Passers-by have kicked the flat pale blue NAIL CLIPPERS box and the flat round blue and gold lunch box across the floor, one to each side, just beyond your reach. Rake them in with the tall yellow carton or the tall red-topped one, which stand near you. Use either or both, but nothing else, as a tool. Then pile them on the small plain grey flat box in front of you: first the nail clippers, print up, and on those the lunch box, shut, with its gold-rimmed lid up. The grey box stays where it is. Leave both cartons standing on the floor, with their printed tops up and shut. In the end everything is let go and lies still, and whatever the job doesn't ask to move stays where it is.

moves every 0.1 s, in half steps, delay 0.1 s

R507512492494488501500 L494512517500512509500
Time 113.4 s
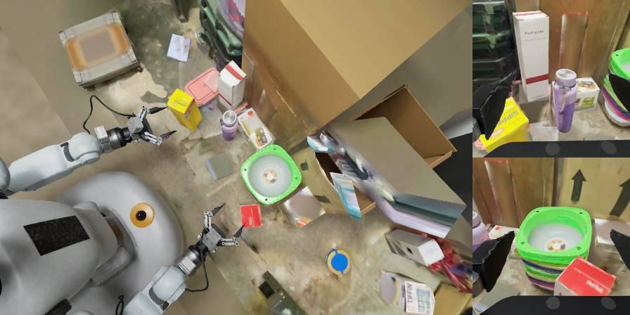C581 R502733240567528569572499431093e391708120 L445732322587524543544501410093e298710250

R514524480487476505500 L487526535501526518500
R532538463478466506500 L475536565504538528500
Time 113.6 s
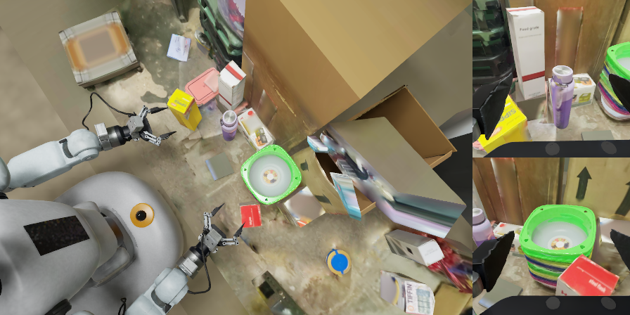C581 R502735240561531573577499436093e395707118 L445734323589528536537502407093e297709255

R538542458473460506500 L472546576503544533500
R544546452472458507500 L468548589504546536500
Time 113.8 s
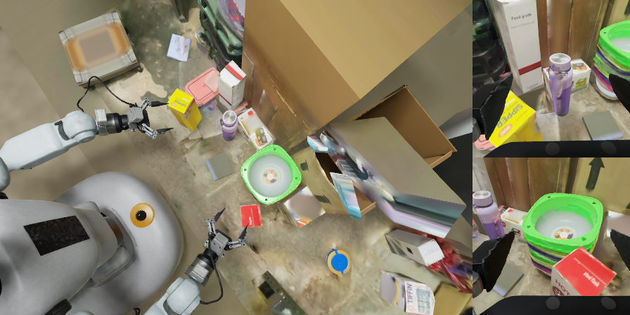C581 R504739237550538578585497447093e405704112 L443738328590537521521505402093e294706270

R542546453473458506500 L467552588503546537500
R545550449473458506500 L464554591502546536500
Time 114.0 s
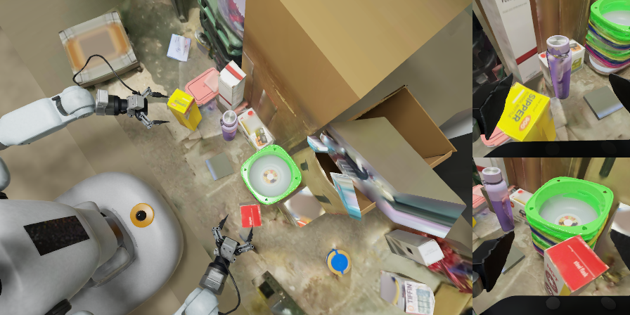C581 R507743233535547581593495463093e418699106 L440742335587549505502508400093e295700288

R543550450473456509500 L464556587502546536500
R546550451473456509500 L464558587503546537500
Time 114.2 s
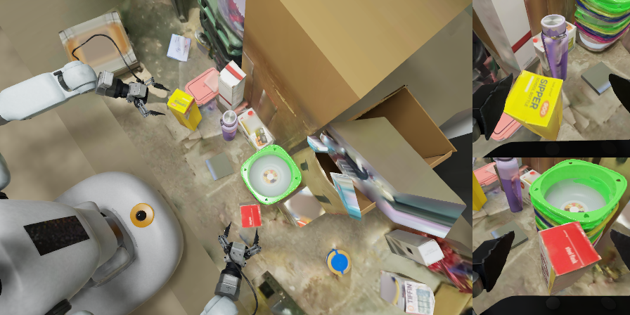C581 R510748228520555581598496479093e432693104 L437747343580559490482507402093e299693305

R546550451473458509500 L465556589503546537500
R536540462478470506500 L472542573500532528500
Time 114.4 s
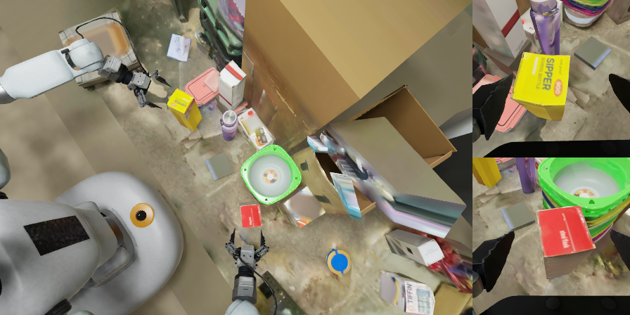C581 R513753224504563578600498497093e445688104 L434753350568569476463505407093e307687318

R530528472485480502500 L482530554499518519500
R512516489494490501500 L491518526500508509500
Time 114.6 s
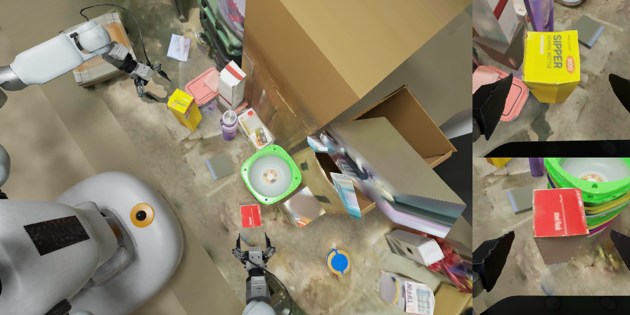C581 R516756221496568573600499507093e454685106 L431756356559575470453501412093e315686325

R509506495 L499506510
hold
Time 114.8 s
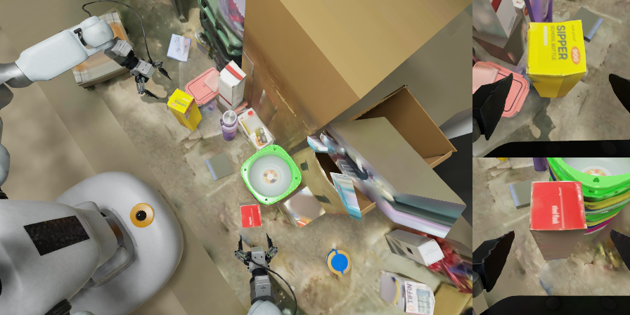C581 R517757220494569572600500509093e456684107 L430757358556576469451500413093e318687327

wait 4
R499522503496500500500 L500520500502500503500
R498542505490500499500 L501540502503498505500
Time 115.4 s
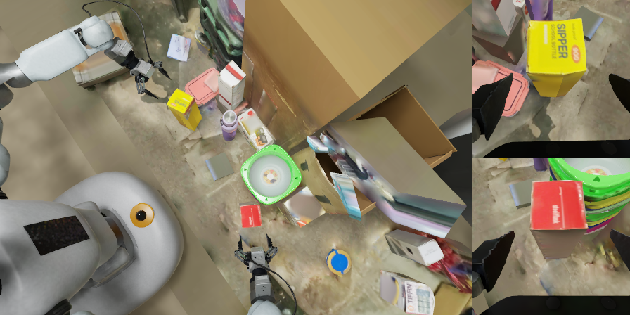C581 R517758220494570571600500509093e457685107 L430758359556577469451500413093e318687327

R496562514486500499500 L507562496501498506500
R496572521484500500500 L510574497502498508500
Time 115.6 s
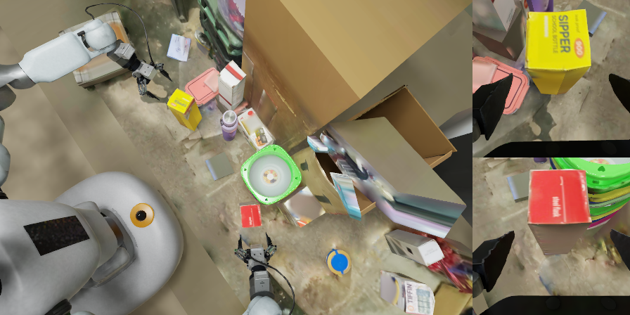C581 R517764220494573568600499509093e458687109 L430763359554578470452500412093e319689327

R494570533489500501500 L520572491503498505500
R495564540 L527564487
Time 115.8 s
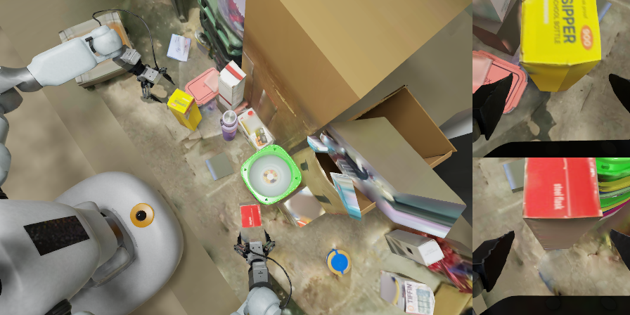C581 R517771222494577564600500510093e459690113 L432771358553580472452500412093e322692326

R497558543 L531558482
R497556543 L534554483
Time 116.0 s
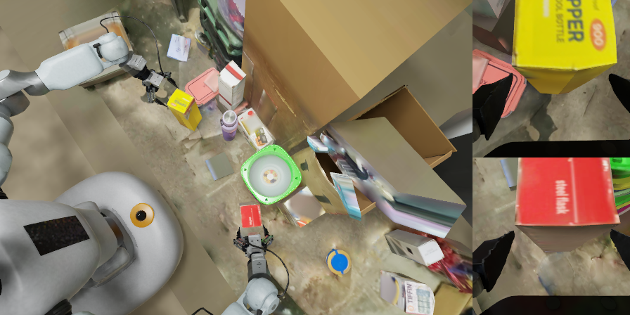C581 R516777226494578563600500510093e460695117 L435777357552581472452500412093e325695325

R497536531 L524536489
R498518517 L511518496
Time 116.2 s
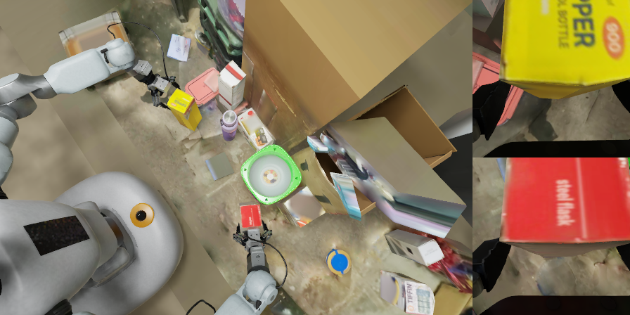C581 R516782230494578563600500510093e460699120 L438782355552580472452500412093e328698324

R504506507499502498466 L504506503501498502466
R502502503500500500466 L502500499501498502466
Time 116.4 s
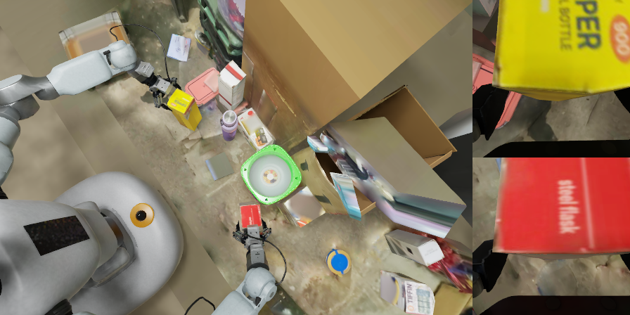C581 R516784231494578563600500510089e460700122 L439784355552581472453500412089e330699324

R498500501500500500474 L502498499500500500473
R497500502500500500483 L502500499500500500480
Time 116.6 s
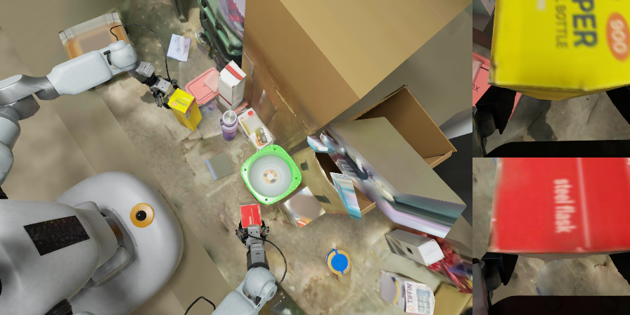C581 R516784231494578563600500510075e460700122 L439784355552581472453500412079e330699324

R497502502500500500484 L500502500500500500480
R497502502500500500485 L502502499500500500480
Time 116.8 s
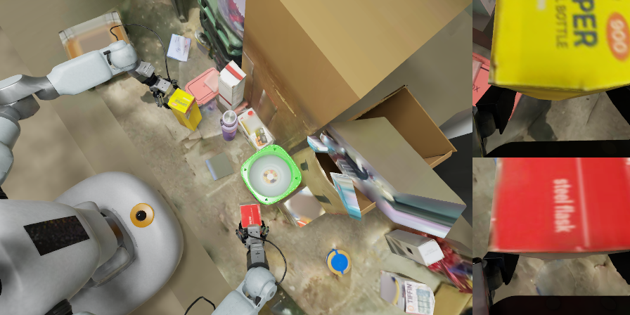C581 R516784232494578563600500509074e460700121 L439784355552581472453500412079e329699324

R497502502500500500485
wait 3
R493478488 L488480500
R491454475 L478458501
R510420453501504497490 L458430507503498498490
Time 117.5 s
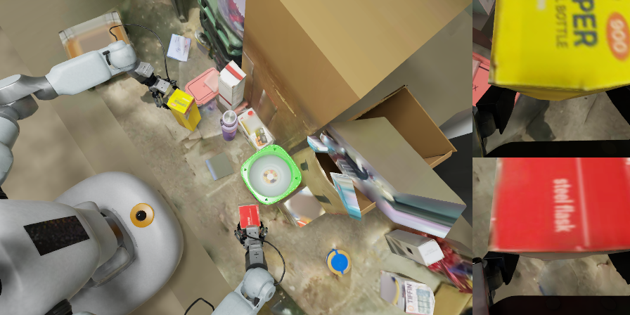C581 R514783230494578562600501509074e459698119 L437782354551581472453499412079e327698324

R530400439502508492490 L449412511507494496490
R562428423499516487490 L423436518518486495490
